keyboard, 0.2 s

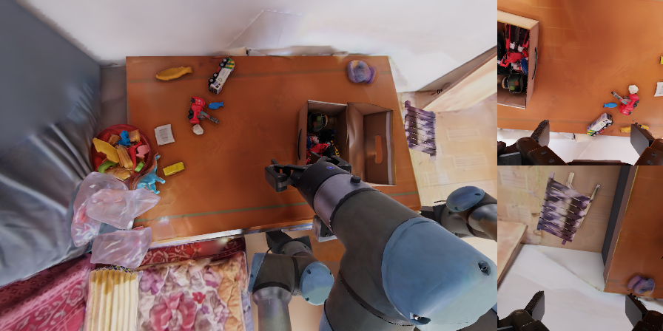R 1011 422 246, -8 89 46, -98 2 -20, 87. L 137 421 71, -10 88 47, -98 -1 -18, 87. Camera 849, 9 99 13, 100 -10 0

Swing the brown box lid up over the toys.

R> a7 f16 w13 q3
